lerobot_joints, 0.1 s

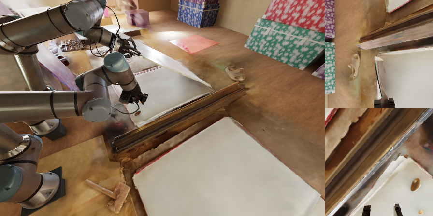R joints 83 -80 98 -120 -78 -47, 621 -109 347, 25 18 -95, -67 74 -3, 30. L joints 65 -65 53 50 73 78, 727 121 515, 81 -5 -58, -58 3 -82, 10. Camera 492 -586 845, 33 56 -76, 87 -50 1
{"right_j1.pos": 82.6, "right_j2.pos": -80.5, "right_j3.pos": 97.9, "right_j4.pos": -120.3, "right_j5.pos": -77.9, "right_j6.pos": -47.5, "right_grip.pos": 35, "left_j1.pos": 65.4, "left_j2.pos": -65.1, "left_j3.pos": 52.6, "left_j4.pos": 49.9, "left_j5.pos": 73.3, "left_j6.pos": 78.2, "left_grip.pos": 12}

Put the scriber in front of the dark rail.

{"right_j1.pos": 92.9, "right_j2.pos": -67.8, "right_j3.pos": 94.5, "right_j4.pos": -127.9, "right_j5.pos": -79.9, "right_j6.pos": -49.3, "right_grip.pos": 34, "left_j1.pos": 65.4, "left_j2.pos": -65.0, "left_j3.pos": 52.6, "left_j4.pos": 49.9, "left_j5.pos": 73.3, "left_j6.pos": 78.2, "left_grip.pos": 0}
